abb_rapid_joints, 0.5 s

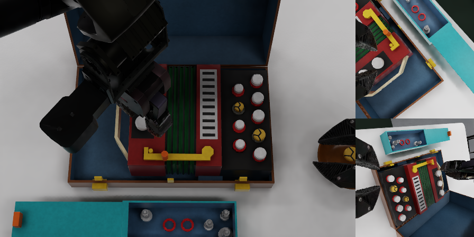R joints -75 -83 97 -120 -51 14 31, 383 -188 153, 22 70 -69, 96 -29 0, 29. L joints -96 19 -107 -72 -41 -69 -42, 443 70 117, 0 -1 -100, 61 79 -1, 34. Camera 159 0 861, 36 2 -93, 3 -100 -1
T_ROB_R: MoveAbsJ [-74.7,-83.4,97.0,-120.2,-51.3,14.2,30.7], vmax, fine, tool0;
T_ROB_R: g_MoveTo 29.4;
T_ROB_L: MoveAbsJ [-95.8,18.9,-106.6,-72.4,-41.2,-69.1,-42.0], vmax, fine, tool0;
T_ROB_L: g_MoveTo 34.5;

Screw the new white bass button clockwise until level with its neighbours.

T_ROB_R: g_MoveTo 29.9;
T_ROB_L: MoveAbsJ [-96.2,18.5,-107.6,-71.6,-40.6,-68.8,-42.1], vmax, fine, tool0;
T_ROB_L: g_MoveTo 35.7;
